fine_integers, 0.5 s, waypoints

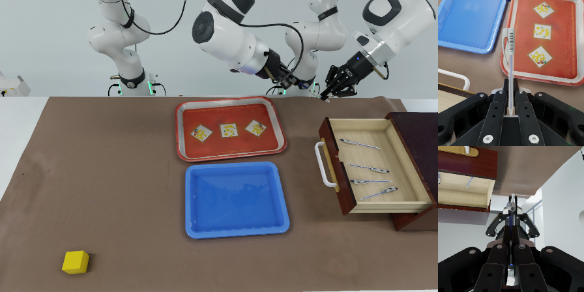R 426 211 342, -19 78 -60, -97 -24 -1, 4. L 391 339 247, 15 -60 -78, -97 -26 1, 8. Camera 1049 -38 875, -59 3 -81, 2 100 2
42635,21114,34246,-18939,14692,9385,423,39095,33897,24706,20870,-16028,7235,830

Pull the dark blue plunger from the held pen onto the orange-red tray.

42255,20949,34033,-19090,14680,9510,17,39058,34288,24505,20920,-16179,7236,22
